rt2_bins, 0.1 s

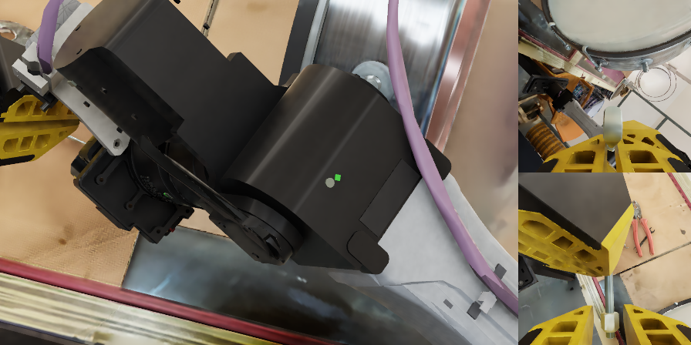R 202 52 374, 32 52 -79, 86 -50 2, 21. L 218 91 378, 16 -83 -53, 60 -35 72, 5. Camera -60 -81 1035, 36 6 -93, 11 -99 -2

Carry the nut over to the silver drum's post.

0 128 128 128 128 128 128 201 128 128 128 128 128 128 255
